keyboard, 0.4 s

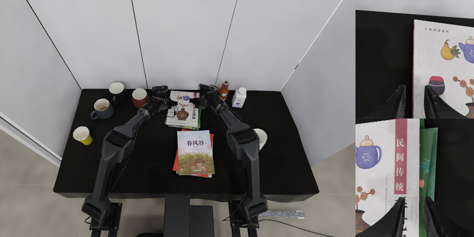R 128 917 646, -16 89 43, 97 23 -11, 19. L -44 920 659, 23 79 57, 97 -21 -10, 20. Camera 970, 1 85 52, 100 -1 0

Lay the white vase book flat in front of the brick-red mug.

R> f10 x1 L> f10 x1
